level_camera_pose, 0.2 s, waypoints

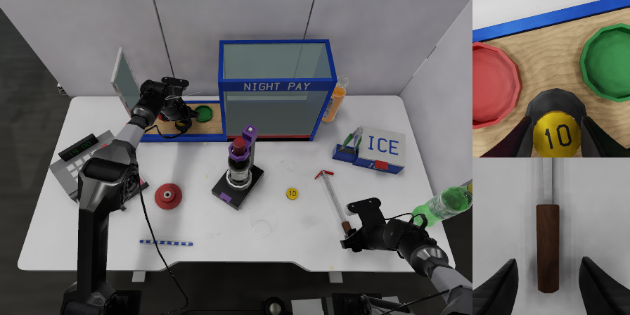R 315 806 185, -7 97 23, 97 1 24, 46. L -186 787 559, 8 94 32, 97 0 -22, 35. Camera 855, -1 88 47, 100 1 0
R579701296493597523597501524046 L454697390508594532597500478035

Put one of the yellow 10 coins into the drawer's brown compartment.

R579702296493597523597501524046 L447692379504595531599500486029
